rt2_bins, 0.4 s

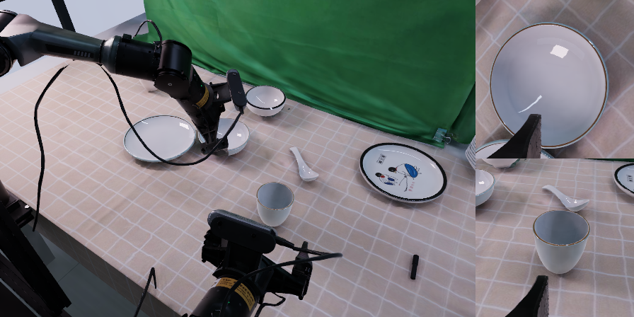R 170 -266 145, 92 15 -36, 18 -98 5, 99. L 359 -31 119, 45 -4 -89, -66 -69 -31, 99. Camera -111 -401 604, 60 41 -69, 57 -82 0

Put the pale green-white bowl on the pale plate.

0 128 128 128 128 128 128 0 129 128 126 128 128 128 9
